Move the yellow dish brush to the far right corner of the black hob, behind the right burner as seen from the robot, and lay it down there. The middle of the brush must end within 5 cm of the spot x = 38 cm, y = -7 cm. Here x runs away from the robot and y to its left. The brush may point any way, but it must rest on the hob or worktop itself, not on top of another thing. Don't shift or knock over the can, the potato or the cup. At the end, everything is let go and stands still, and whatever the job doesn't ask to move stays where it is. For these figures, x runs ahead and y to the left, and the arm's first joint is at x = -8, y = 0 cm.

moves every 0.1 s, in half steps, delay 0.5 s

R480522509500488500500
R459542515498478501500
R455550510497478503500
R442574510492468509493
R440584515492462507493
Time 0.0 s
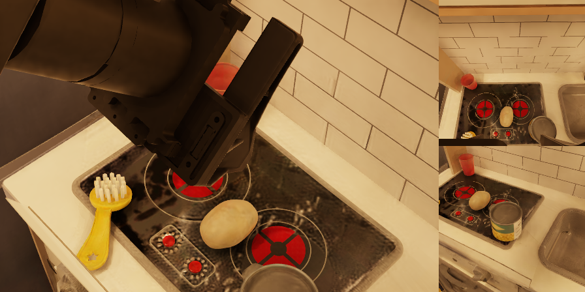C551 R498591323553570548567501426074

R439580513490462507500
R435582514490458507500
R436584516491454505500
R444574509491460505500
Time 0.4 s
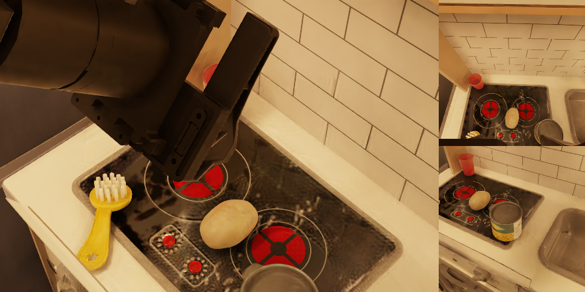C551 R494593326551567555572501431069

R442580510489458506494
R445578511490458503494
R444580509491460505500
R451580505489466506500
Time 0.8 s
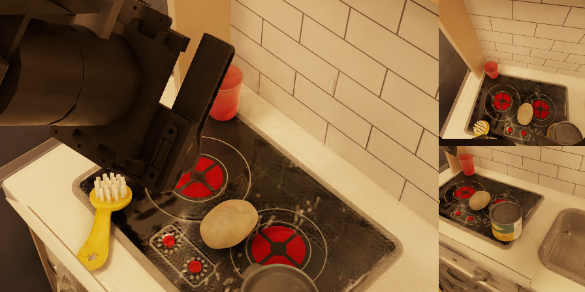C551 R487602329539568562584501446068

R459574504491470505500
R465574503489474506500
R468574498488478508500
R470568497488482508500
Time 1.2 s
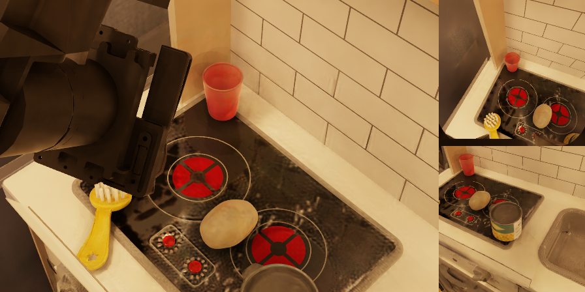C551 R480610332527569567593501462062

R471562494488484508500
R473560494488486508500
R474562491488486508500
R472562492490486507500
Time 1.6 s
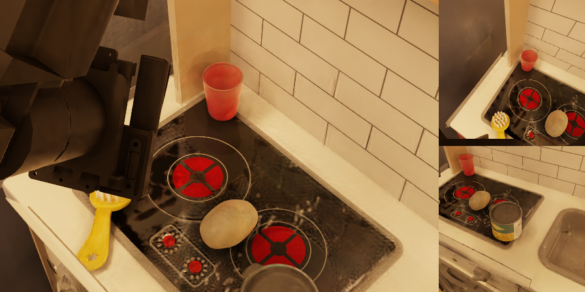C551 R478615335520568570596499473062

R474560489490488507500
R475554487488490508500
R477548486488492508500
R479544486490492507500
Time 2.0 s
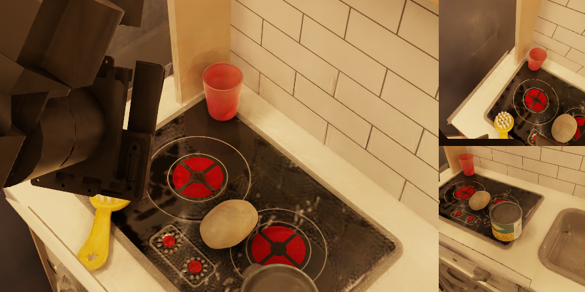C551 R476618336517568571598499478062

R479544486490494507500
R481544485490494507500
R484536488490496507500
R489520493495496504500
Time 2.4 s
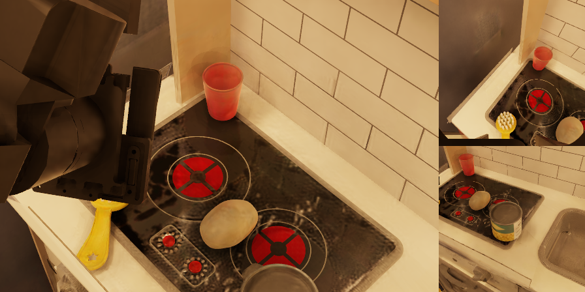C551 R476620337515568571598499481062

R495508497
R497504497
hold
hold
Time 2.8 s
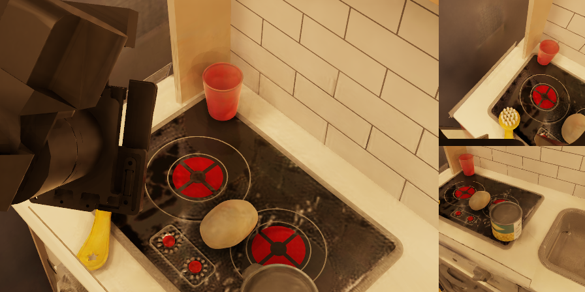C551 R474624335511571569598501483062

R502520512498504501500
R503538524498508501500
R504538520498510501500
R506536513496512501500
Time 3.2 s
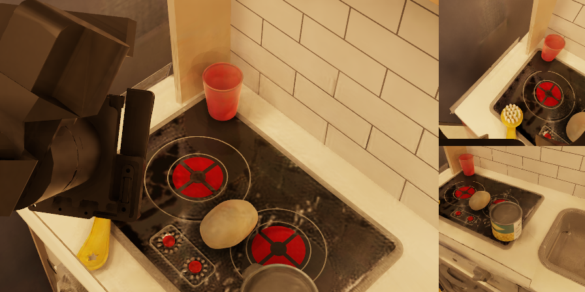C551 R473625335510572569599502484062

R511528515498512501500
R512526519498510501500
R509526514498508501500
R509520510498508501500
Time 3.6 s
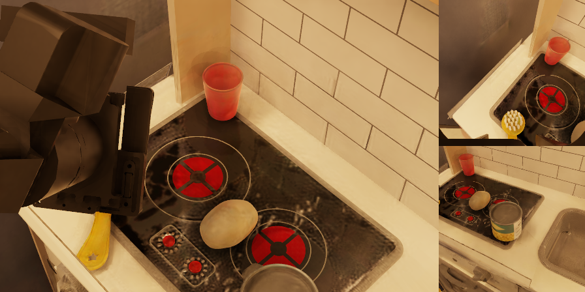C551 R472629338509572569599502485062

R508518506498508501500
R508518506500508500500
R508516506499508498500
R507516502498508501500
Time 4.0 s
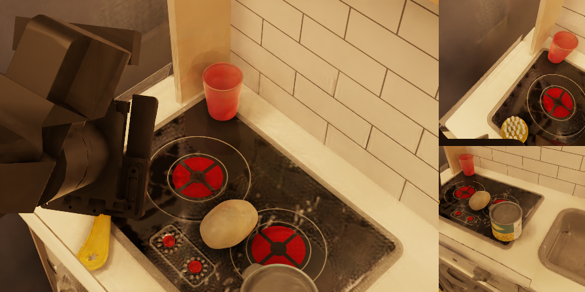C551 R473634341510572569599502484062

R507516502498506501500
R507512502500506500500
R508506499499506498500
R508502499499506498500
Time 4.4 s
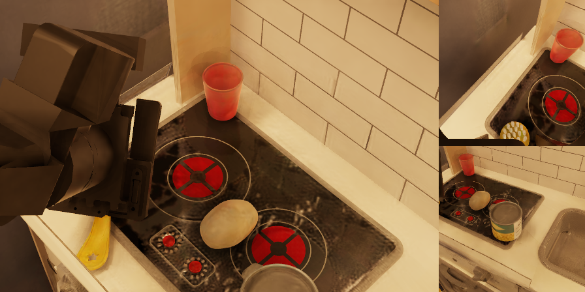C551 R473636343510572569599502483062

R508500499499506498500
R508500499499506498500
R508500499499506498500
R506500500500506500500
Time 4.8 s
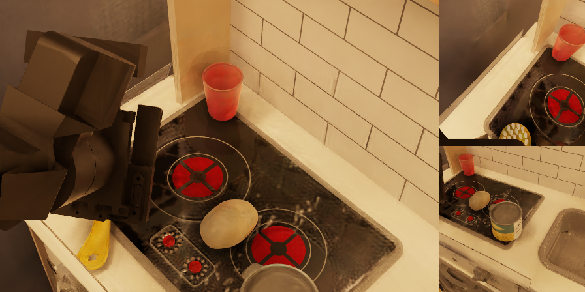C551 R473638343510572569599502483062

R504500501
hold
hold
hold
hold
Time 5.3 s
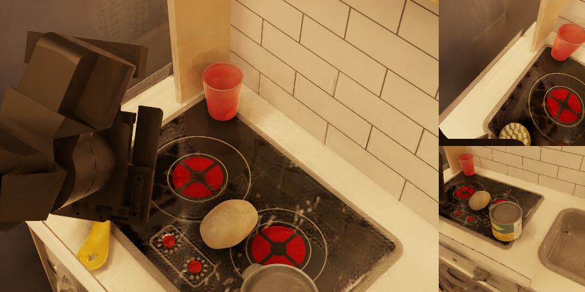C551 R474638343511572569598502482062

R501498502500500500460
R501498502500500500460
R501498502500500500460
R501498502500500500464
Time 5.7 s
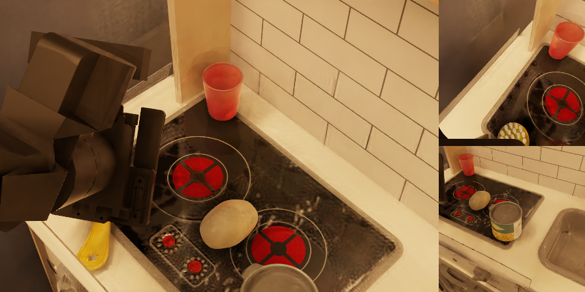C551 R474639343512572568598502480062

R501498502500500500464
R501498502500500500464
R507480502
R513460500
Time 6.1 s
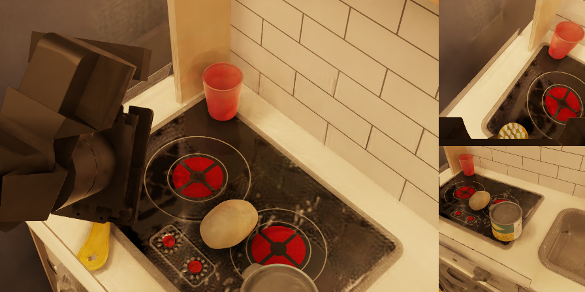C551 R474639343512572568598502480036

R530440501501506497490
R540426502505510496490
R537434505508510493490
R531446511512506492490
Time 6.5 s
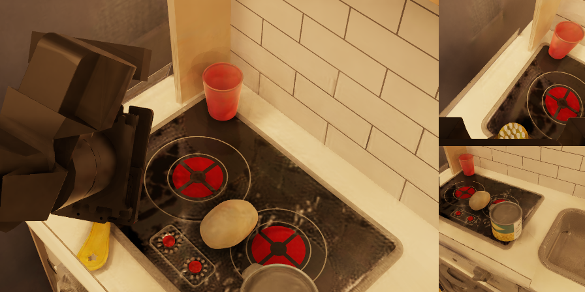C551 R474639343512573568598503480036

R519460509510504493490
R514466506509504495490
R514466506509502495490
R514466506509502495490
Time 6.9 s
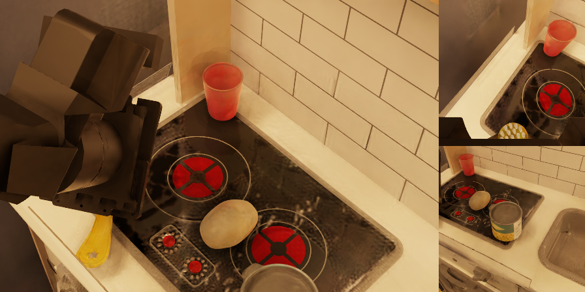C551 R476634341513576564597503477036

R513470507507502496490
R506480506
R503492503
hold
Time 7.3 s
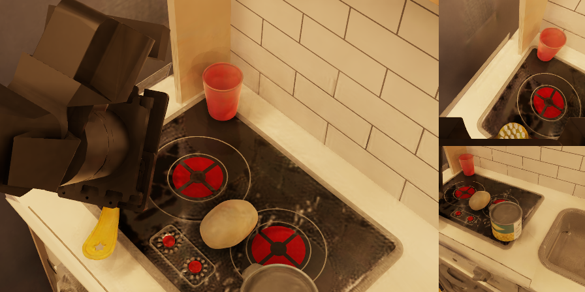C551 R477633342514575565597503476036

hold
hold
hold
R527494498
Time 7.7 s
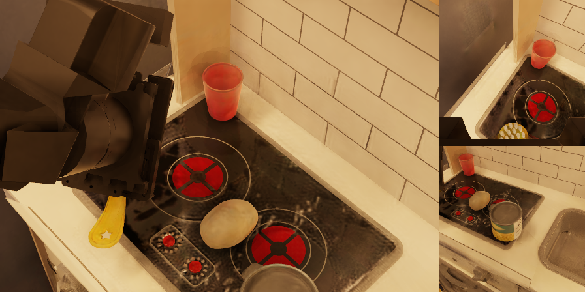C551 R479629343516572567597501475036

R553488494
R578490494499504498490
R580504494497508499490
R577516490496510501490
R549520491495506504490
R552518492497514503490
R561518493497522503490
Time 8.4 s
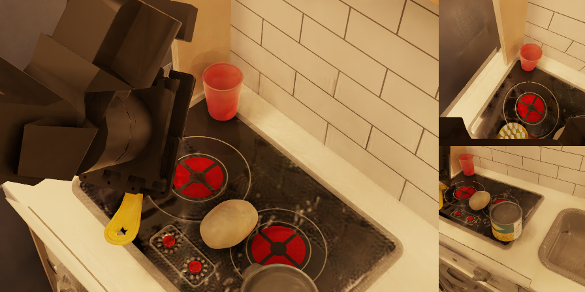C551 R487625342520571568596501471036

R565518492497526503490
R574520489497534503490
R582520489496540501490
R572520490496536501490
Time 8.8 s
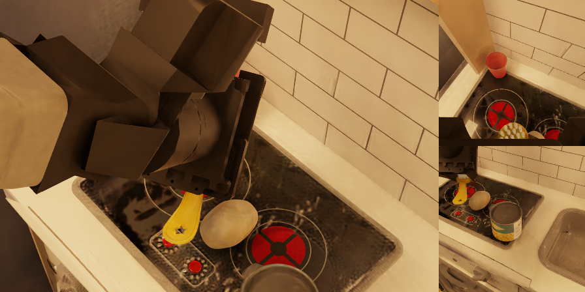C551 R499624340525571566593501464036

R575524485495536504490
R579526484495538504490
R581526485495538504490
R566540483495532504490
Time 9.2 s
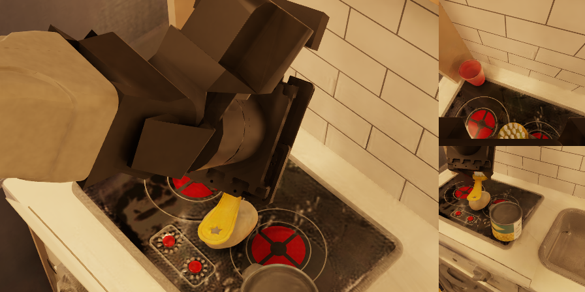C551 R510624340534570563587502451036

R551550488495524504490
R539556490495518504490
R529552491495514504490
R518546492494508502490
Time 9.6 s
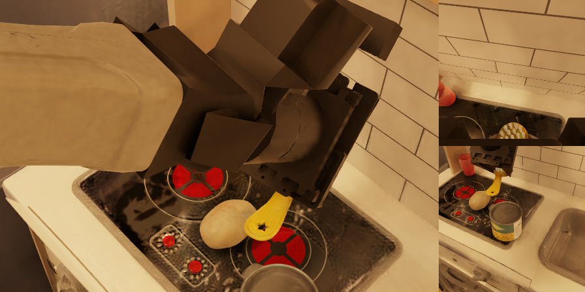C551 R522624338544571555577502436036

R511542496496506501490
R507542496
R502548493495504504490
R497552490494502506490
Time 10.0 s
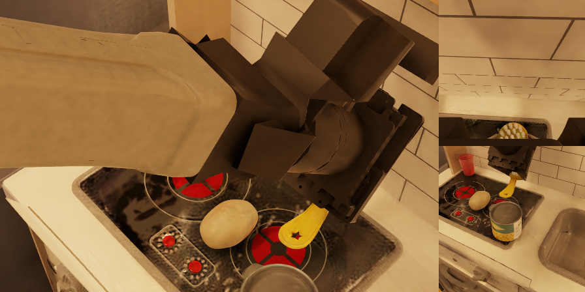C551 R529629337549571550570502429036

R494558489492502507490
R492560488492502507490
R490558488492502507490
R488556487492502509490
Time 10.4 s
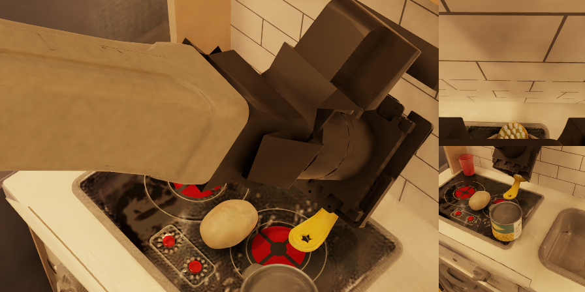C551 R531629338551569551569502428036

R485556486492502509490
R485554486492502509490
R484554484492502509490
R482556483490502509490
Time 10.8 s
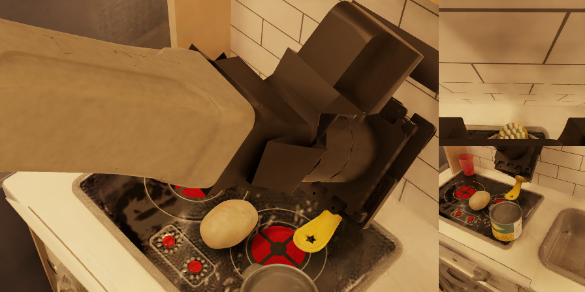C551 R532630338552569551569502428036

R484550484490502509490
R491530490494502506490
R497508497
hold
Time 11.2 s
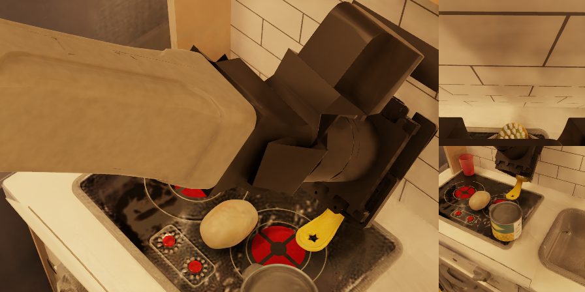C551 R532631338552569551569502428036

R500498500500500500529
R498498501500500500529
R498498501500500500527
R498498501500500500507
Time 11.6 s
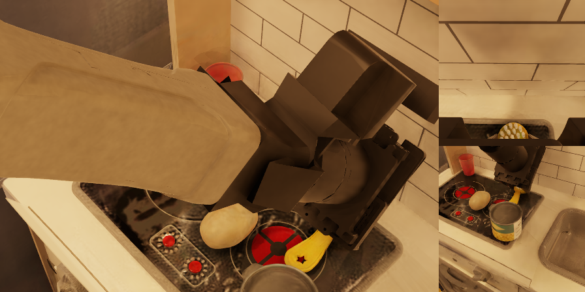C551 R530638337549573548569501427036

hold
hold
hold
hold
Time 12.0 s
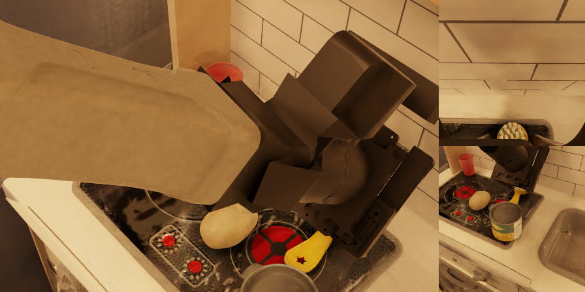C551 R531638336550573548568501427067

R489482491
R479466481
R462438466
R458406459506500492500
R461396458509500489510
R466406460507500489510
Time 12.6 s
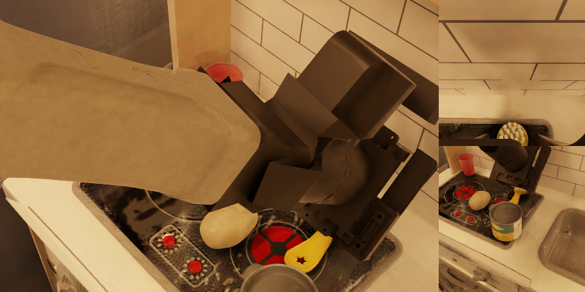C551 R530638336549573547568502427064

R480442475506498492505
R492470488503496495500
R499486496
R499490498
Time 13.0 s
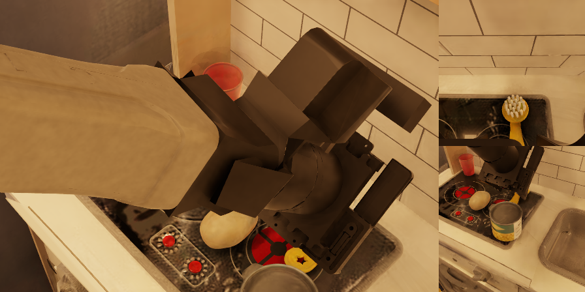C551 R521630329548575546568502426069

R503488501503496495500
R503488501503496497500
R503486501
R503486503
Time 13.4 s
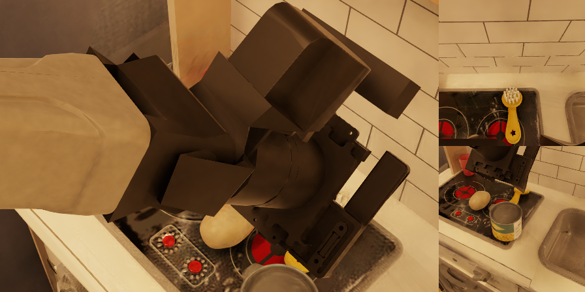C551 R519624325550574546567501426074

R501486504
R501492504
R501496502
R503498501
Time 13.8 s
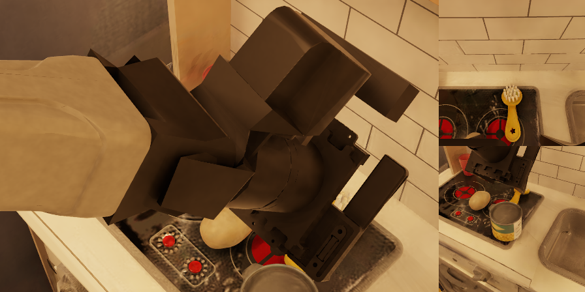C551 R519624325549574546567501426074

hold
hold
hold
hold
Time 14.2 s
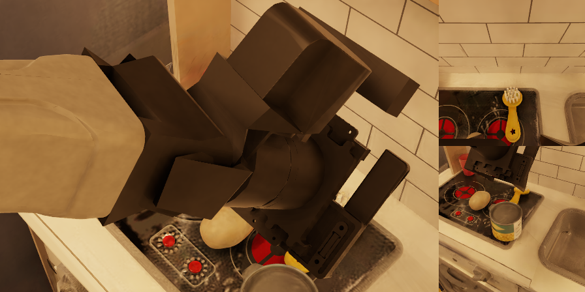C551 R518623325549573548568502427074

hold
hold
hold
hold
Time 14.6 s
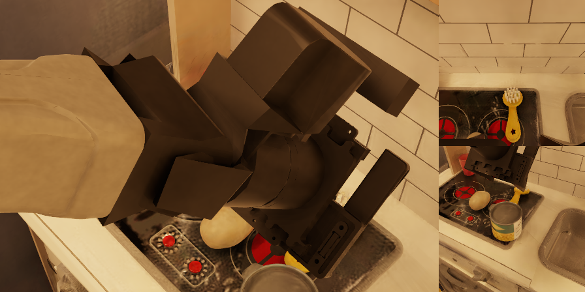C551 R519623325549573548568502427074

hold
hold
hold
hold
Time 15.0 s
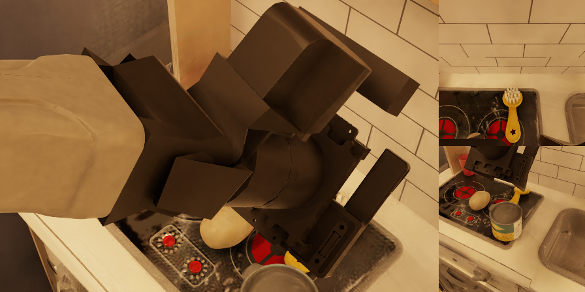C551 R519623325549573548568502427074

hold
hold
hold
hold
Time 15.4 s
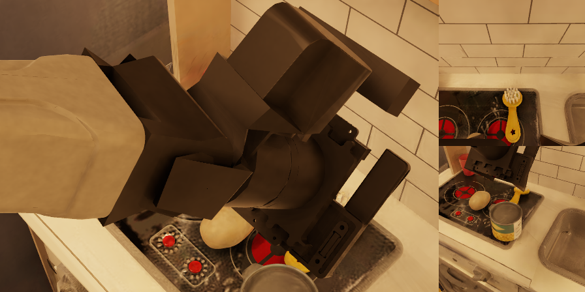C551 R519623325549573548568502427074

done
